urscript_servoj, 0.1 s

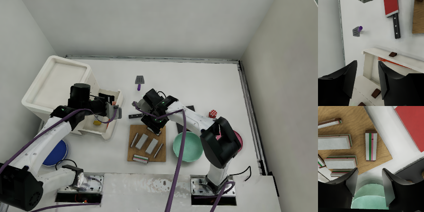R joints 44 105 77 -46 -7 -12, 258 -44 91, 11 26 -96, 84 -54 -5, 47. L joints -14 70 52 -26 30 79, 328 166 203, 48 -64 -60, -77 1 -64, 42. Camera -89 -42 963, 47 0 -88, 3 -100 2
servoj([0.7597, 1.8270, 1.3384, -0.8001, -0.1240, -0.2174]) # right
rq_move(122) # right
servoj([-0.2439, 1.2224, 0.9124, -0.4531, 0.5238, 1.3744]) # left
rq_move(138) # left

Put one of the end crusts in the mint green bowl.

servoj([0.7851, 1.8741, 1.3864, -0.8038, -0.0687, -0.1891]) # right
rq_move(121) # right
rq_move(137) # left
